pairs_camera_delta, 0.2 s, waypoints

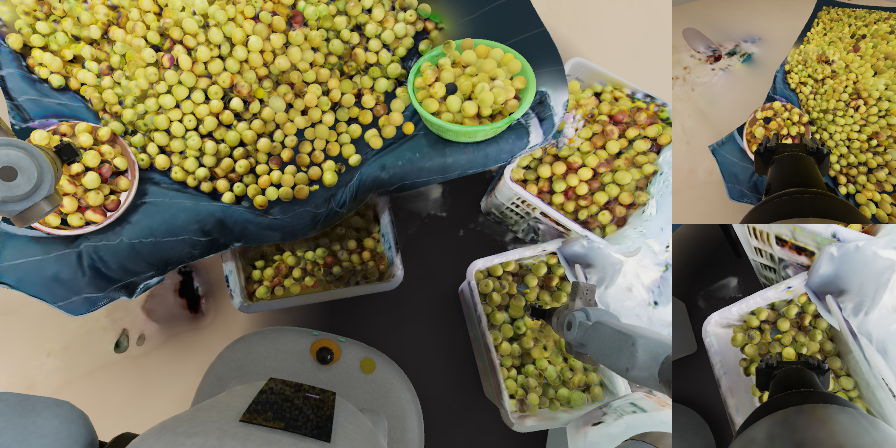R 500 216 1142, 4 5 100, 98 21 -5, 31. L -495 -117 815, -33 -20 92, 81 -56 17, 40. Camera 1357, 0 -24 -97

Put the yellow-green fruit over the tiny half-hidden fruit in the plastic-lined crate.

R: position x=+0 y=-1 z=-1 rotation rx=+0.5 ry=+0.1 rz=+0.0 grip=+14 | L: position x=+0 y=+0 z=+0 rotation rx=-0.1 ry=-0.1 rz=+0.0 grip=+1
